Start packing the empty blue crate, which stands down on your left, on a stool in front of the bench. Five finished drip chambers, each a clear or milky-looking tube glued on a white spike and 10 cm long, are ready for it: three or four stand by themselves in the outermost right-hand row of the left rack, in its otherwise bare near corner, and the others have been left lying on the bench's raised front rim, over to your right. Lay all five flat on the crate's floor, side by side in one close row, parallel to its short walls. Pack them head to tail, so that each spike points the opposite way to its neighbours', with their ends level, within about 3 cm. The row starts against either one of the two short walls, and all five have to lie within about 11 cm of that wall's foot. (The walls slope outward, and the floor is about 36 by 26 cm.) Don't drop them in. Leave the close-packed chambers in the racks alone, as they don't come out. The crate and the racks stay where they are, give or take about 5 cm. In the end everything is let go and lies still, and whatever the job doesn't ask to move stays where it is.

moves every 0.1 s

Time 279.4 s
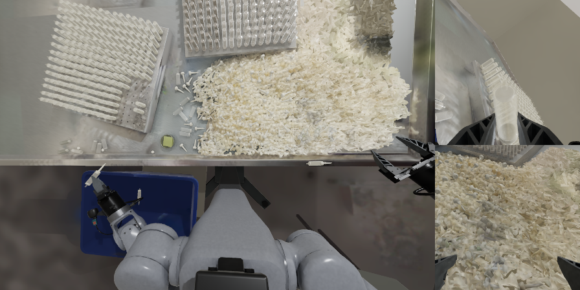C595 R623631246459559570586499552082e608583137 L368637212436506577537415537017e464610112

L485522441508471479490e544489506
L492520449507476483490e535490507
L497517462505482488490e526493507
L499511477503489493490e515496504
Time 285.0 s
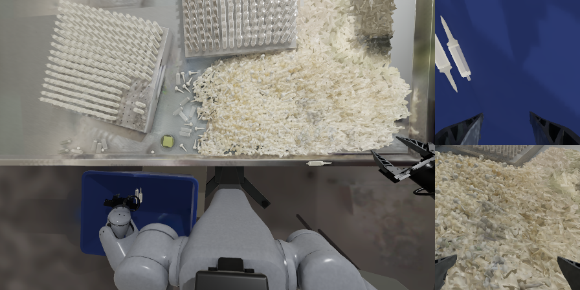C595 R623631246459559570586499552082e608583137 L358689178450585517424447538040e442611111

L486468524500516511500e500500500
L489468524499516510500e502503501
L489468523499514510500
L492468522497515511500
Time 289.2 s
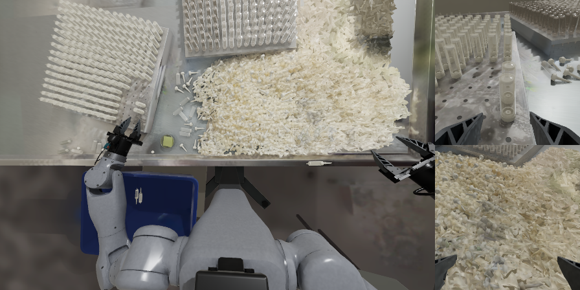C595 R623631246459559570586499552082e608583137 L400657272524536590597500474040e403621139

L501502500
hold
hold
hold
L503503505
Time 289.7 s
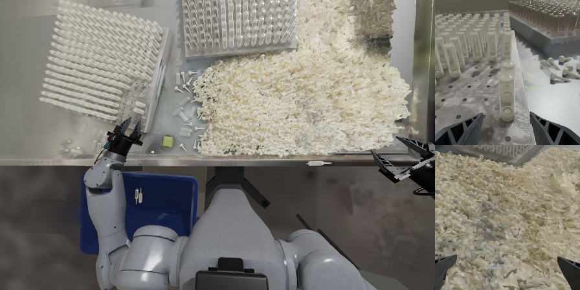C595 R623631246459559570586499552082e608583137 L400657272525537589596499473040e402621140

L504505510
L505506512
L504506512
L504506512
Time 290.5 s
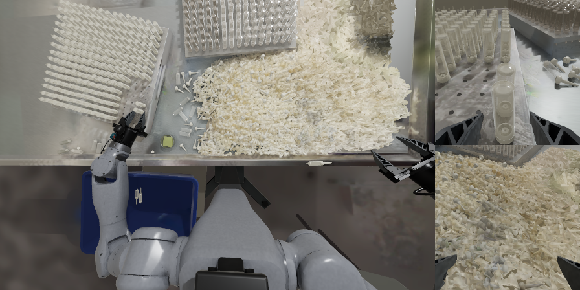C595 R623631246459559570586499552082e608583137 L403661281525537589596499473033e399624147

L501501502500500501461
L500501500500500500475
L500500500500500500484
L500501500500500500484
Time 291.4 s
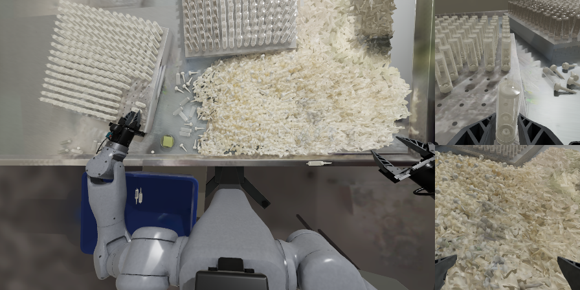C595 R623631246459559570586499552082e608583137 L403657281525538589596499474017e399623147

L496465487
L493467474
L488471462
L487471457
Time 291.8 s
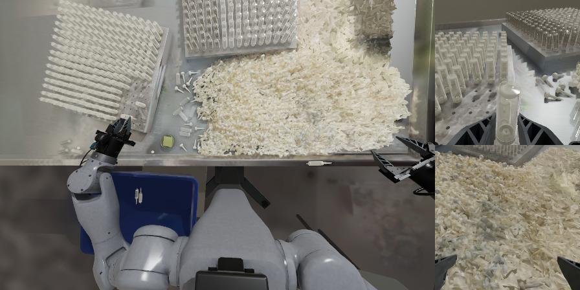C595 R623631246459559570586499552082e608583137 L401642270526537589596499472017e403620137

L485471456
L485471456
L490484473
L494495491
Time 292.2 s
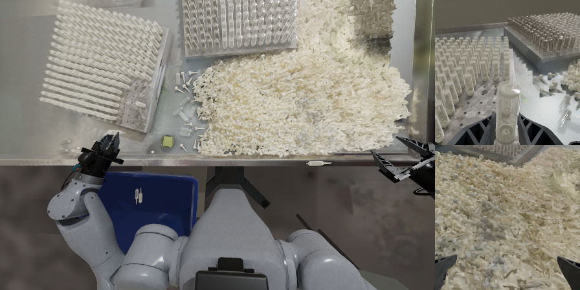C595 R623631246459559570586499552082e608583137 L396633257525537589596500473017e410616128

hold
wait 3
L495502496500498502490e505500496
L483506485500493507490e516499487
L466510470500487514490e531496476
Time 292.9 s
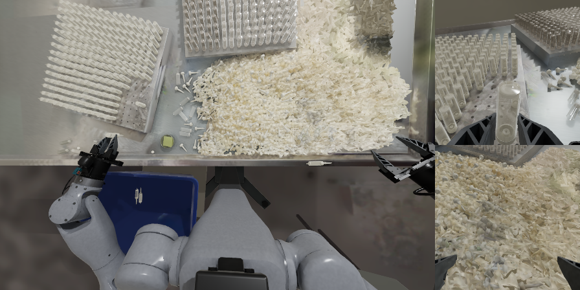C595 R623631246459559570586499552082e608583137 L391635253516539591598507479017e415615124

L454511454498482521490e545492469
L448509440495479525490e555487466
L450502430493479527490e561483469
L457495427491481528490e562479475
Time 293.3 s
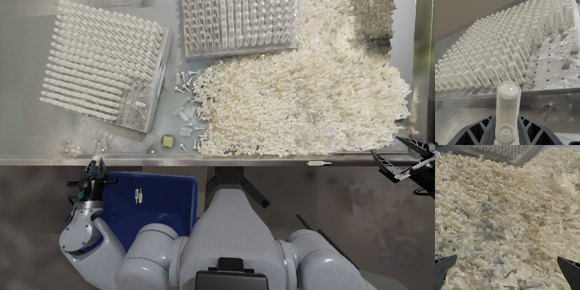C595 R623631246459559570586499552082e608583137 L371637229476544587590543503017e435611113

L467490433490484526490e557478482
L478489446490489520490e545481489
L488492466493493512490e528488495
L495496486497497505490e512495498
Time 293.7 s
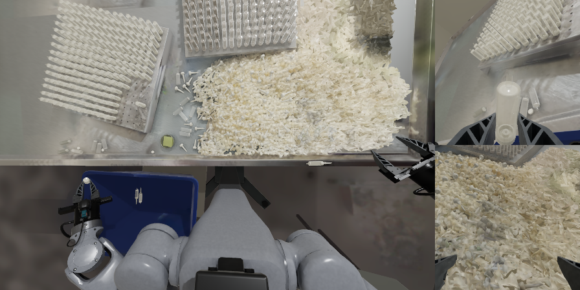C595 R623631246459559570586499552082e608583137 L363634210454545576577564509017e451604108

L500499497
hold
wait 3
L497510496498498498490e499502500
L490539484492494494490e495505502
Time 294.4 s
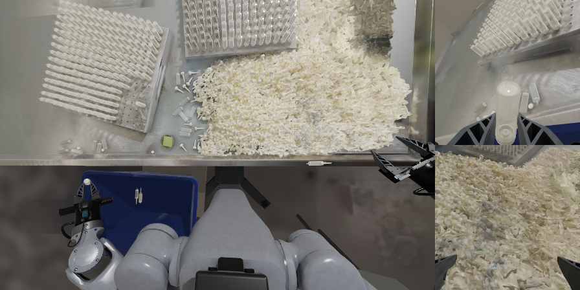C595 R623631246459559570586499552082e608583137 L363635209453546575576564509017e451604108

L486577468484489488490e490510503
L491607453477485482490e486514505
L503623442472484480490e483517507
L517624435469486481490e483518508
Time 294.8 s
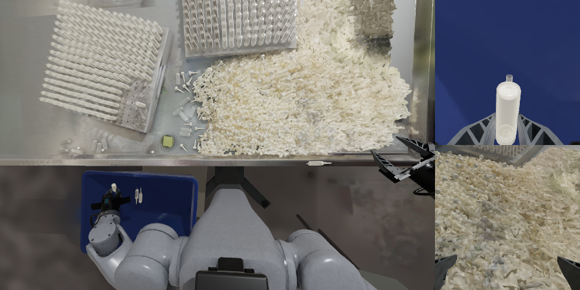C595 R623631246459559570586499552082e608583137 L360680185454580539588547507017e446610110

L529612432467489483490e483517508
L533590436469492486490e485515508
L529563449476495491490e488512507
L519536469485497495490e492507504
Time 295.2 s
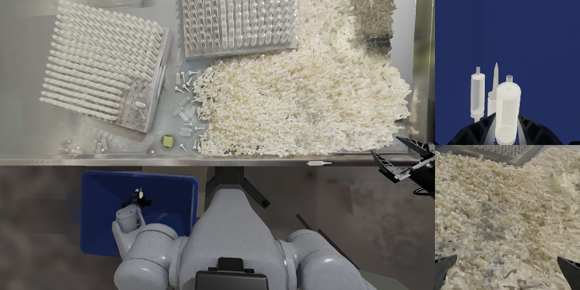C595 R623631246459559570586499552082e608583137 L371712161467594499594533501017e441615113

L508515489494499498490e496503502
L501504500
hold
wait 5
L498504500
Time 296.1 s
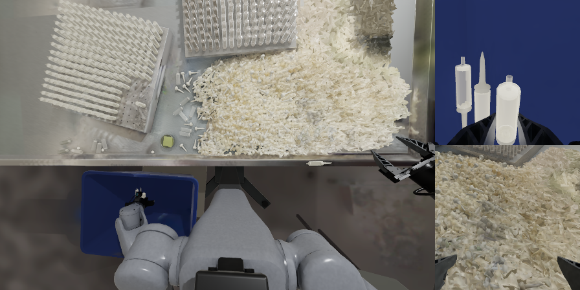C595 R623631246459559570586499552082e608583137 L372715159468595496595532500017e440616114

L496509500
L496511500
L495511500
L495512500
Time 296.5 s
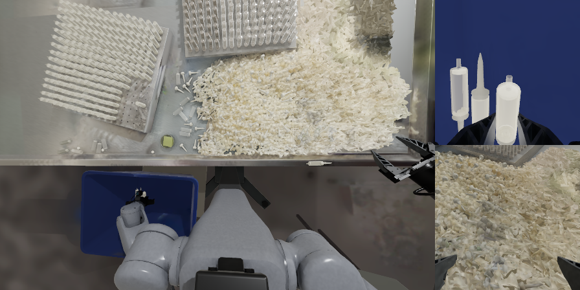C595 R623631246459559570586499552082e608583137 L370719159468595496595532500017e438618115

L495512499
L495510500
L494508500
L494505500
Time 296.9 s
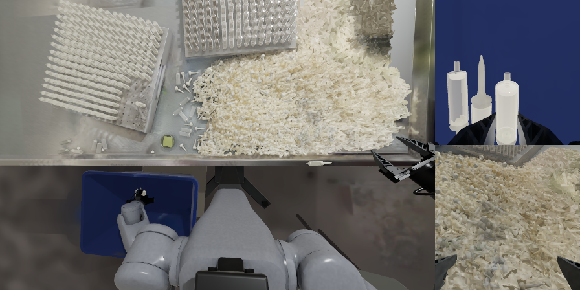C595 R623631246459559570586499552082e608583137 L368722159467594496595533500017e437621117

L494503499
L494502499e499506504
L494501499e500506504
L498500499499499500514
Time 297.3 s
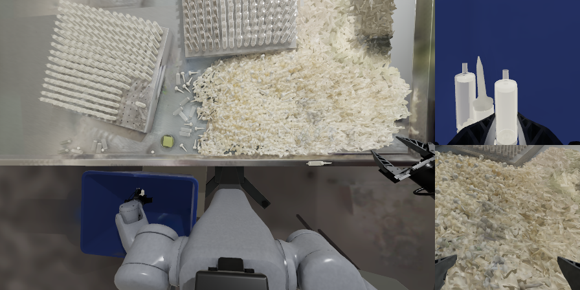C595 R623631246459559570586499552082e608583137 L365723159467594496595533500017e436622118

L502500499499500500509
L503496500500500499506
L501492500
L500484499
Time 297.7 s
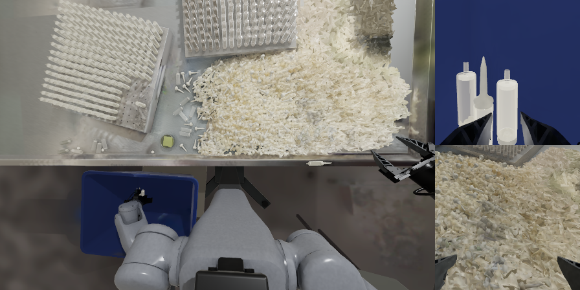C595 R623631246459559570586499552082e608583137 L366722160468595496595532500024e436622117

L500479500
L506477509506499497500
L512477519512499494500
L514476523515499494517
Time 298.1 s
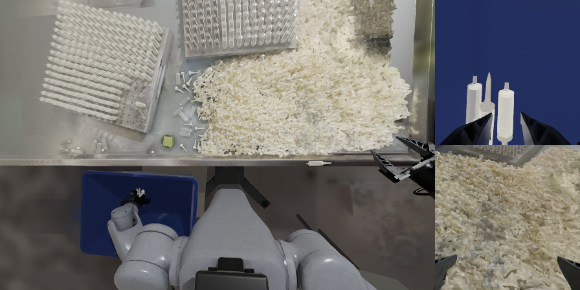C595 R623631246459559570586499552082e608583137 L369714164473596504596527503024e438618115

L515476524516499494517e519500496
L515473525516499493509
L514470527516499494500
L513466527516501495500
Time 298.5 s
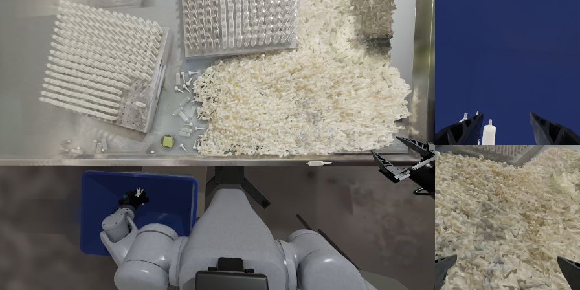C595 R623631246459559570586499552082e608583137 L376701178483594530599515509040e445617114

L514464525516502495500
L513460524516502497500
L514457524517503497500
L516455523516504498500
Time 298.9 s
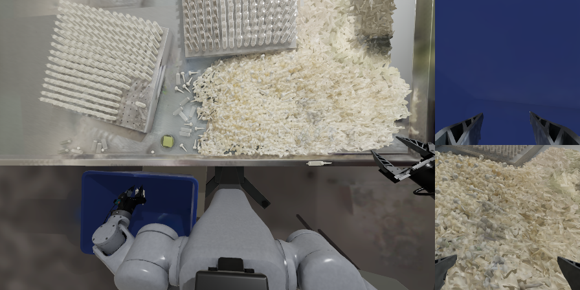C595 R623631246459559570586499552082e608583137 L383685189491584553600507507040e451616113

L515454520515504499500
L516453519515505499500
L516453517514506500500
L518453515513506501500
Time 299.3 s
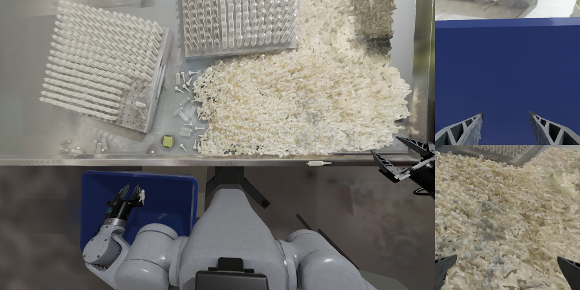C595 R623631246459559570586499552082e608583137 L390666198497571571600505500040e457615112

L519453514513507501500
L521453512512507502500
L521453511512507503500
L513473506507504502500e507489496
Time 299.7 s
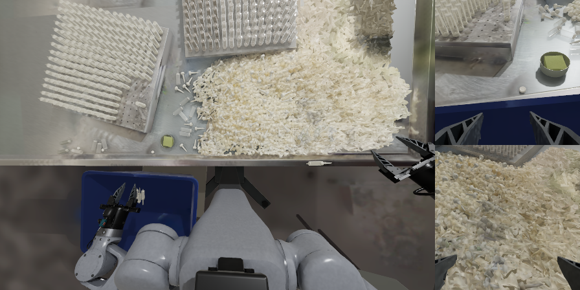C595 R623631246459559570586499552082e608583137 L398647204503557582599508491040e463614113

L503493500e501490496
L501501498
hold
hold
R500501499e500498500
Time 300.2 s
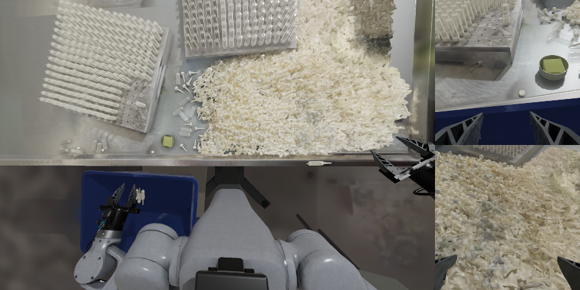C595 R623631246459559570586499552082e608582137 L398647204503557582599508491040e463612112

R500502497498499497500e499494500
R500505494496498493500e498487499
R500506492495496489500e497480499
R499509489493495487500e496474501
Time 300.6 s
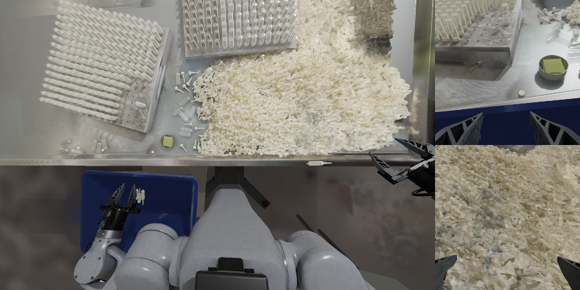C595 R623633244464567565583492555082e607577137 L398647204503557582599508491040e463612112

R497510488492493485500e495469503
R495511486490491483500e495464506
R493512486489489483500e494461510
R490513486488486483500e494459515
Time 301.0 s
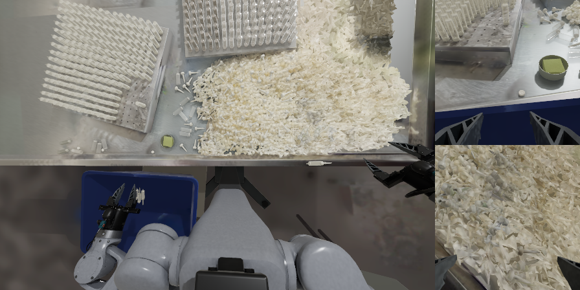C595 R622636240473580554574481565082e605565139 L398647204503557582599508491040e463612112

R487515486488484482500e493458520
R483516486488482483500e492458524
R479518485487480485500e492460529
R477519485486479488500e493463534
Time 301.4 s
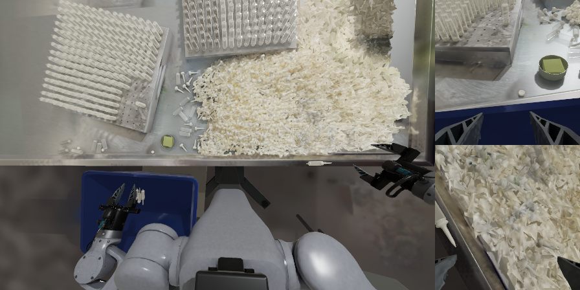C595 R615642235484593532546478586082e602548149 L398647204503557582599508491040e463612112

R474520484486478490500e493467536
R472521483487478492500e492472537
R471521482488479494500e492476537
R473520481489481496500e493481535
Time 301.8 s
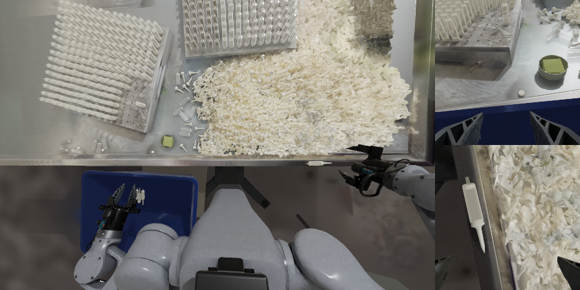C595 R604650229488598513515489598082e599537163 L398647204503557582599508491040e463612112

R475518481490483498500e494486532
R478515483491486499500e496490527
R484511486493490500500e497494521
R490507491496494501500e498496513
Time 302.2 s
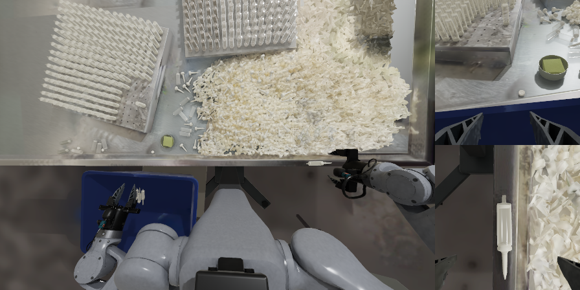C595 R597655224488599501498499600082e598533172 L398647204503557582599508491040e463612112

R496503496498497500500e499498506
R498501499
hold
hold
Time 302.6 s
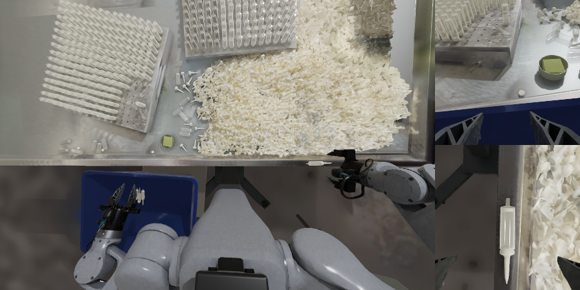C595 R596655223488599500496500600082e597533173 L398647204503557582599508491040e463612112

hold
R496504499500500500460
R493508499500500500460
R490510499500500501467
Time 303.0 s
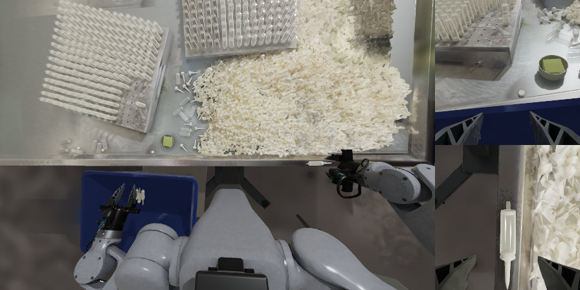C595 R595657223488599500497500600046e598534174 L398647204503557582599508491040e463612112

R490510499500500501486
R490510499500500501495
R490510499
R490510499
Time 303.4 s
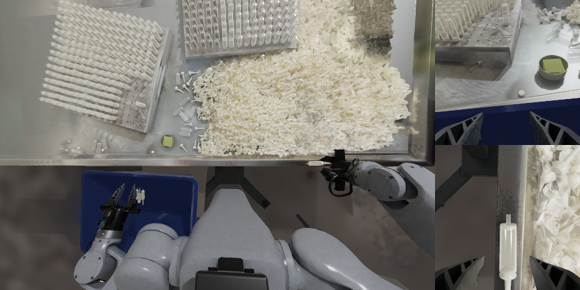C595 R591661223488599500497500600037e600536176 L398647204503557582599508491040e463612112

R490510499
R491511500
R492512500
R494513499
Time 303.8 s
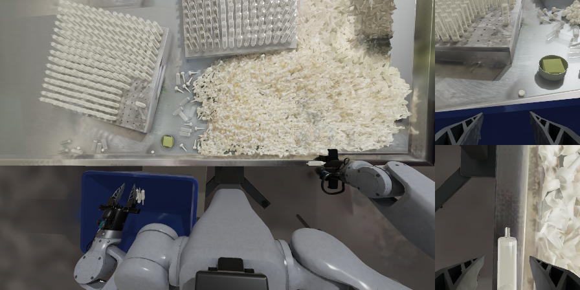C595 R589665223488599500497500600037e603538178 L398647204503557582599508491040e463612112

R496513499
R497511499
R498508500
R499504501500500500463
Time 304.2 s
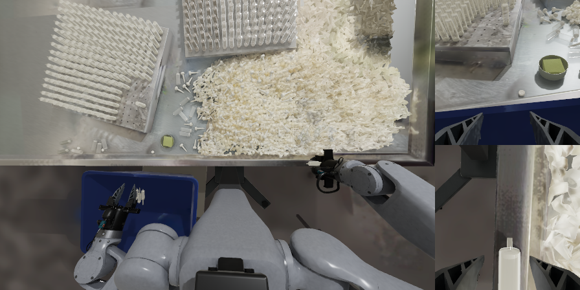C595 R588669222487599499497500600030e605541180 L398647204503557582599508491040e463612112

R500502501500500500463
R500501501500500500478
R501501501500500500484
R501501501500500500484
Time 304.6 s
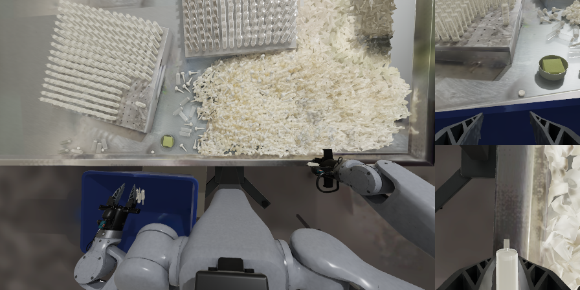C595 R588669222487599499496500600017e605541181 L398647204503557582599508491040e463612112

R501501501500500500484
R501495501
R501489501
R500480501
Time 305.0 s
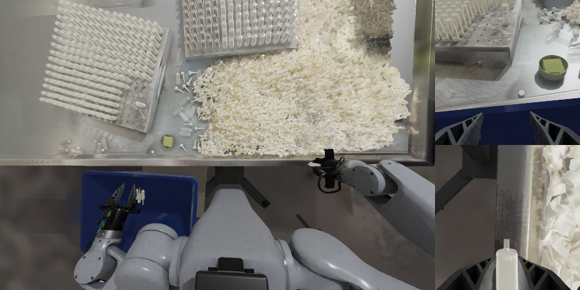C595 R587667222487599499496501600017e604539179 L398647204503557582599508491040e463612112

R499474502
R490469507501500502490
R481467512501500503490
R473468516501499504490
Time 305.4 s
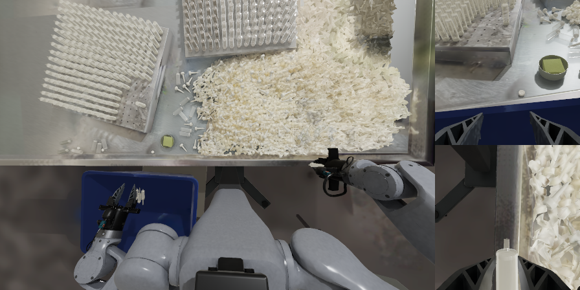C595 R581655224483599498497502600017e599534174 L398647204503557582599508491040e463612112

R469469518501499505490
R467470519502499506490
R467470519502499506490
R467471518501500506490
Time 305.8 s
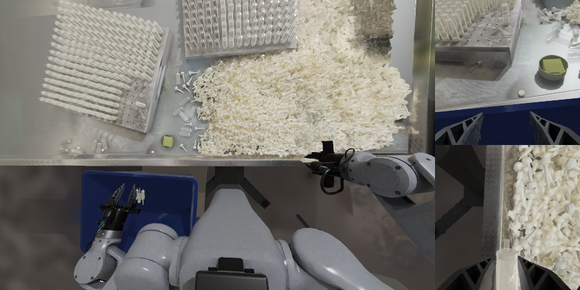C595 R568643231474597498497501600017e597533173 L398647204503557582599508491040e463612112

R467471519501500506490
R480483512501499504490
R495495505
hold
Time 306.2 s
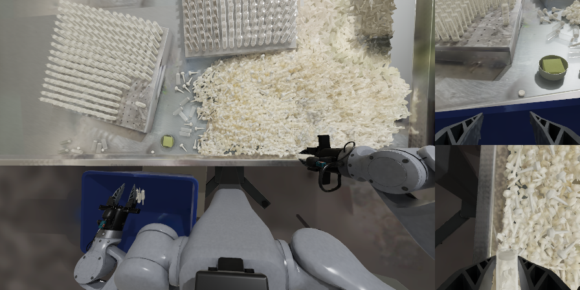C595 R561637235470595499496500600017e598533173 L398647204503557582599508491040e463612112

hold
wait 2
R500500501501499499490e499499501
R502501505503496497490e498498504
R503502512505491494490e497497509
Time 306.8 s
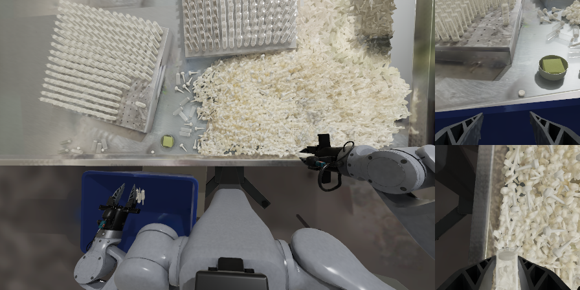C595 R562637236473596500492497600017e597533174 L398647204503557582599508491040e463612112

R503503518507487491490e497496515
R501503525510482490490e495495519
R497502530512478489490e494495522
R490501535513474489490e493496526
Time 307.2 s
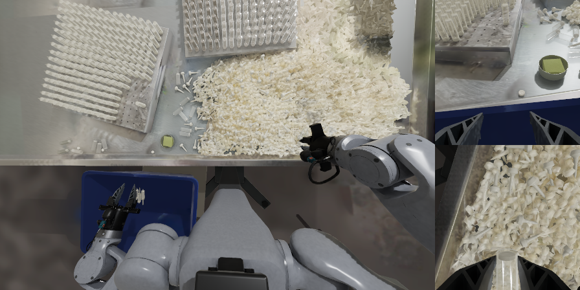C595 R562638248486598511463485592017e596532182 L398647204503557582599508491040e463612112

R480500538514470490490e493497530
R469499538514467492490e492498532
R457499536515464494490e491500534
R445498532515462496490e491502536
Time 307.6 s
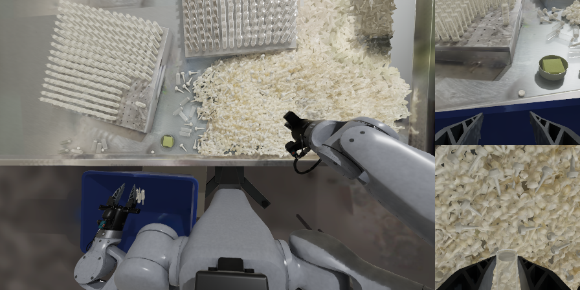C595 R551637262489596525427475564017e593531193 L398647204503557582599508491040e463612112

R433498525514461498490e490505537
R424497517513460501490e490508538
R419496505512460503490e491511537
R417494495511461505490e491513535
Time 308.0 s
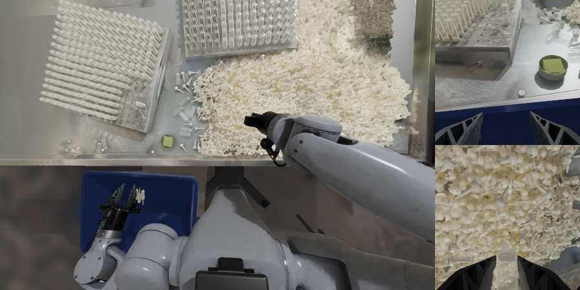C595 R517634270468588534406466500017e589535209 L398647204503557582599508491040e463612112

R417492486510462507490e491514534
R422489479509465508490e491516532
R429487473508468508490e492516529
R436486470507471508490e492516526
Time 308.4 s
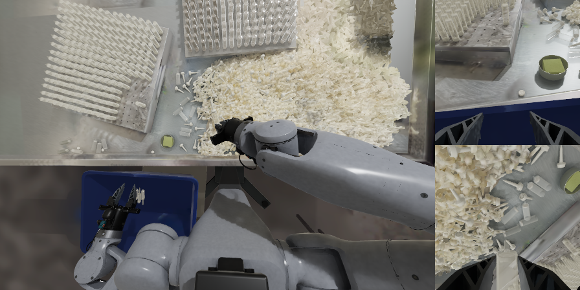C595 R490629263447580526419461456017e586540219 L398647204503557582599508491040e463612112

R446485470506474508490e493516522
R456485472505478508490e495514518
R466487477504483507490e496512514
R476490482503488505490e496509511
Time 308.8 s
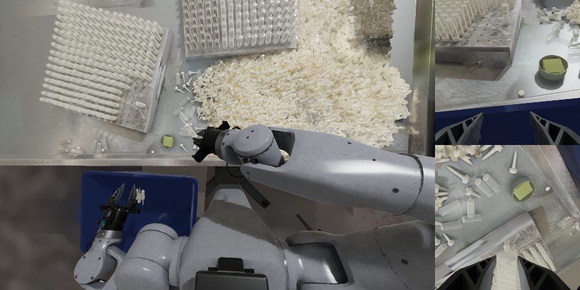C595 R471623253432572513442458430017e584545226 L398647204503557582599508491040e463612112

R486494489501493503490e498505506
R494498495500497501490e498502503
R498499499
hold
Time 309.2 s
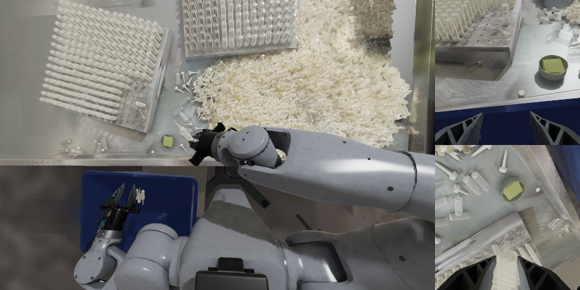C595 R468622250430571510447458426017e583547228 L398647204503557582599508491040e462612112

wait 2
L503499507502501498500e495502500
L513495526508504491500e485509502
L526489549515508481500e471519505
L540482565519512473500e459527510
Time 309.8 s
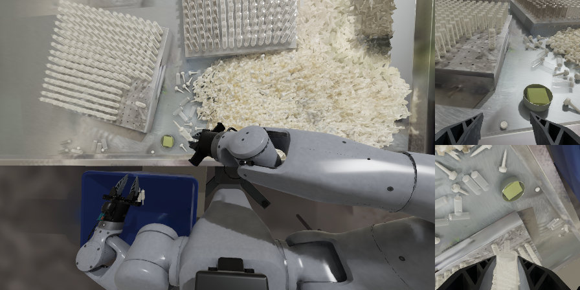C595 R468622250430571510447458426017e583547228 L406643217519542589598491483040e454617114

L553475571519516467500e451531517
L564469569516521463500e444532524
L571465559511525462500e441529532
L574465546505529465500e441525537
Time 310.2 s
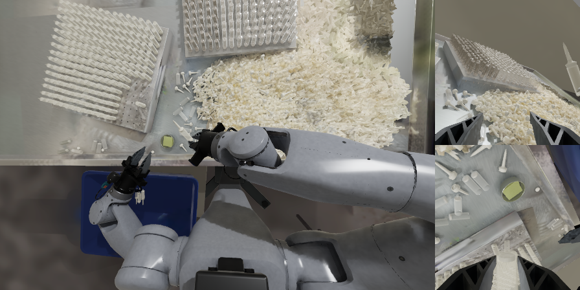C595 R468622250430571510448458426017e583547228 L432629243557503582572450452040e433628123

L571470531499530469500e444518541
L564476519495529475500e451511540
L553483509492526482500e459506536
L539489503493520488500e470502529
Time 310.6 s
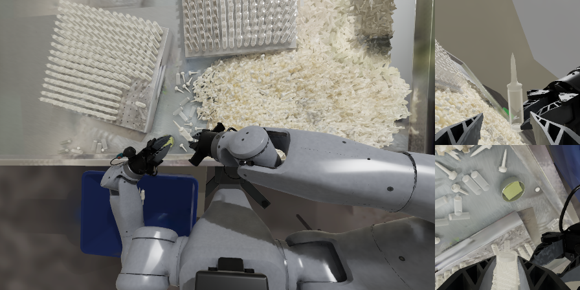C595 R468622250430571510448458426017e583547228 L456620249581484556529428437040e415632137

L523495500495512494500e482500518
L509499500498505498500e493500508
hold
hold
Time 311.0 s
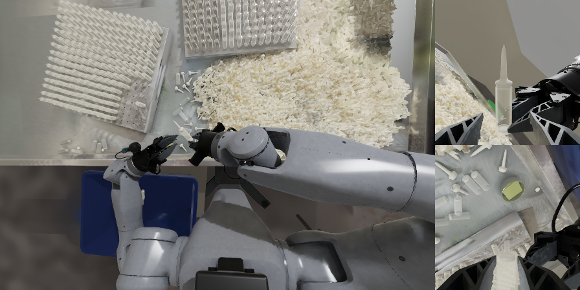C595 R468622250430571510448458426017e583547228 L460619249585482550521425437040e411632141

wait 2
L503499504
L505498508
L507496509501500501500
L508496509e489496508
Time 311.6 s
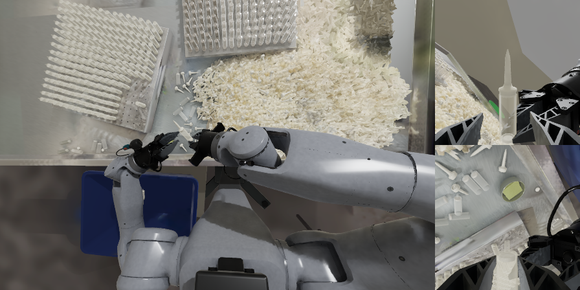C595 R468622250430571510448458426017e583547228 L461618252585482550522426437040e411633143

L509496507e488494507
L509499504
L507499503
L504499502
